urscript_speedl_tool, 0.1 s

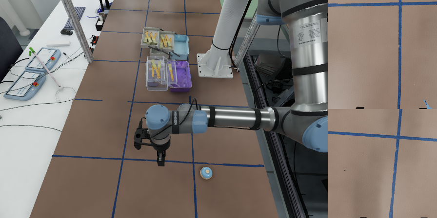R 13 800 1909, 1 100 -5, -5 5 100, 73. L 11 784 281, 7 100 -3, 6 3 100, 77. Camera 1009, 2 83 56, 100 -2 0

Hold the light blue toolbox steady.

speedl(in_tool([0.015, -0.220, 0.000, -0.05, 0.03, -0.14]), a=5) # right
rq_move(94) # right
speedl(in_tool([0.023, 0.283, 0.010, -0.14, -0.03, 0.78]), a=5) # left
rq_move(148) # left
